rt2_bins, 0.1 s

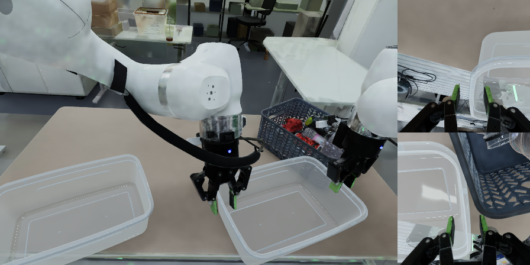R 281 -375 100, -12 -4 -99, 33 -94 0, 43. L 209 -55 103, -38 -13 -92, 33 -94 0, 43. Camera -88 35 552, 78 -5 -62, -2 -100 6

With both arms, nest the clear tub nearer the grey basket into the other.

0 128 128 128 128 128 128 244 128 128 128 128 128 128 245
